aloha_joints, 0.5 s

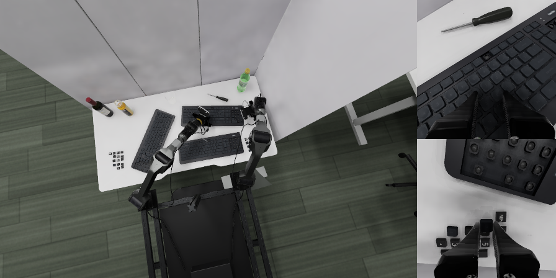R joints -21 128 -95 -4 61 -114, 403 -467 38, -2 -1 -100, 99 10 -3, 15. L joints -48 149 -123 4 24 -1, 457 -166 25, 47 -48 -75, -72 -70 0, 31. Camera 49 -102 1230, 20 -4 -98, -19 -98 0
[-0.830, 2.603, -2.152, 0.063, 0.424, -0.021, 0.32, -0.359, 2.228, -1.650, -0.067, 1.072, -1.992, 0.15]

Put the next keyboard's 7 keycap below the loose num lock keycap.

[-0.830, 2.614, -2.149, 0.069, 0.436, -0.024, 0.32, -0.363, 2.244, -1.628, -0.070, 1.043, -1.992, 0.11]
